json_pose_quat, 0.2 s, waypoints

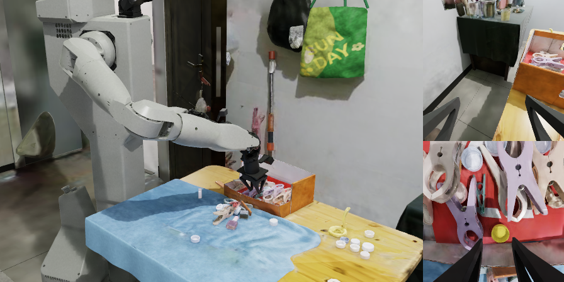R 625 -45 65, 10 22 -97, 90 -44 -1, 39. L 450 248 155, 95 2 -32, 1 -100 -1, 90. Camera 1060 -1711 889, -32 88 -34, 94 35 0
{"right": {"position": [0.625, -0.045, 0.065], "rotation": [0.067, -0.844, -0.523, -0.100], "gripper": 0.039}, "left": {"position": [0.450, 0.248, 0.155], "rotation": [0.008, -0.814, -0.002, -0.581], "gripper": 0.090}}

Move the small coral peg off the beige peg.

{"right": {"position": [0.622, -0.067, 0.094], "rotation": [0.108, -0.851, -0.503, -0.105], "gripper": 0.038}, "left": {"position": [0.450, 0.246, 0.156], "gripper": 0.089}}
